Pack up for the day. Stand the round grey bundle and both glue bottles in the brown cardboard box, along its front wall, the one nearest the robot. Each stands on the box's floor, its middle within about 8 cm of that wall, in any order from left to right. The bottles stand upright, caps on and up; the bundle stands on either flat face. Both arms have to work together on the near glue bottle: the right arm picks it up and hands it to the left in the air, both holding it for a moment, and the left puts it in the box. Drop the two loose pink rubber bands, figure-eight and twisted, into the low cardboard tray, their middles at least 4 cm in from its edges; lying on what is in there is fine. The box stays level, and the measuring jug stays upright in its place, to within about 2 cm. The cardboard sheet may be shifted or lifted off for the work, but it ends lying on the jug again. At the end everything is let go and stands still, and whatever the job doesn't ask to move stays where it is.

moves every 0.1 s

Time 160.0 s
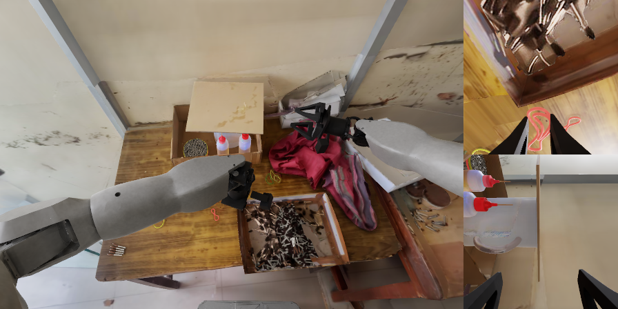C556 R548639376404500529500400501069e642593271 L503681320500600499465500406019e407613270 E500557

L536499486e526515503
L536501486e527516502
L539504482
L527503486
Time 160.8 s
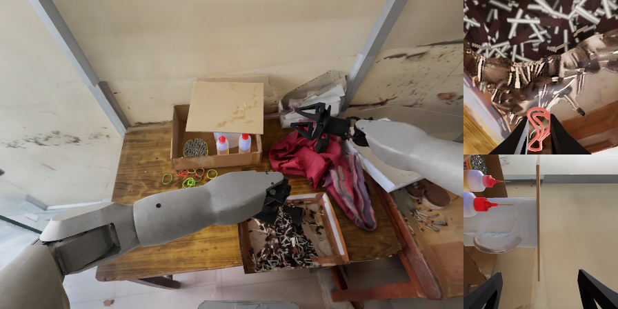C556 R548639376404500529500400501069e642593271 L526685310500600500464500407019e424622272 E500557

L515508490
L508506496499500501522
L504502499500500501522
L501500501501500500514e503504495
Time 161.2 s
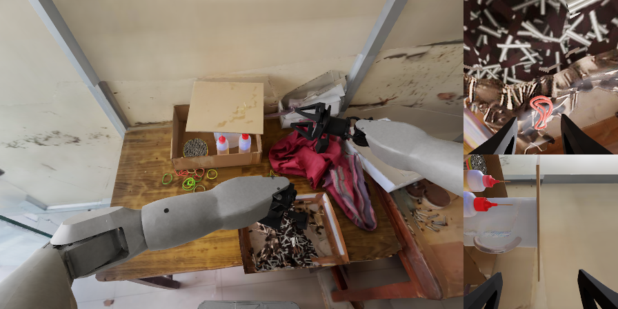C556 R548639376404500529500400501069e642593271 L528687308499600499464499407039e427625271 E500557

L501499502e502504495
L493492498
L485486496
L473482500500505500493
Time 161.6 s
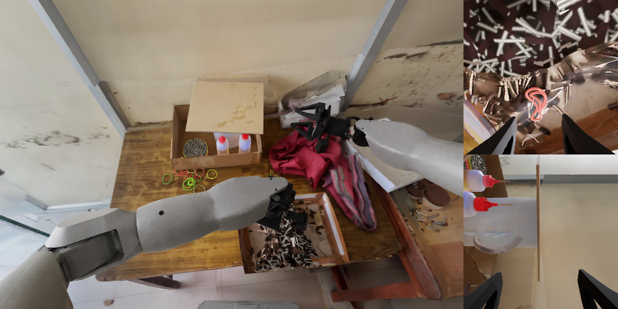C556 R548639376404500529500400501069e642593271 L526684307500600499462499407039e424624270 E500557

L464485506500509500493
L471489507501506501500
L472495508501509501500
L472497507501515500500
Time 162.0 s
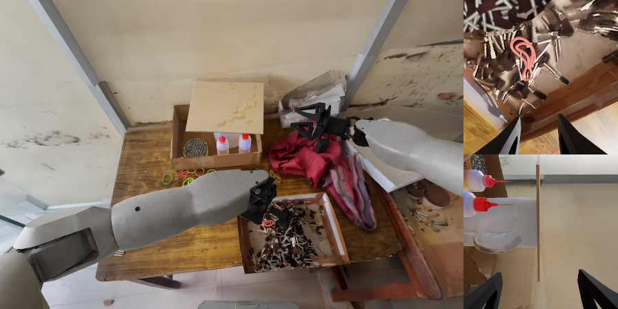C556 R548639376404500529500400501069e642593271 L515680310500600499450499413033e414619269 E500557

L467498508500518500500
L462499510501517501500
L463499511501517500500
L464498509501518500500
